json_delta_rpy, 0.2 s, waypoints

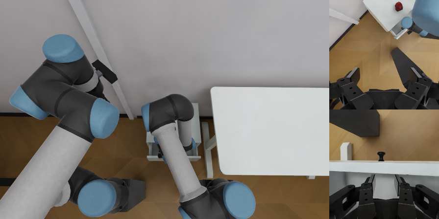R 265 -31 -334, -18 -27 -95, -1 96 -27, 34. L 321 250 401, -2 -1 -100, -67 -74 2, 85. Camera 44 17 983, 41 0 -91, 1 -100 1

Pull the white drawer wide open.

{"right": {"position": {"x": -30.8, "y": 0.7, "z": -0.3}, "rotation": {"roll": 0.4, "pitch": 0.0, "yaw": 0.0}}}
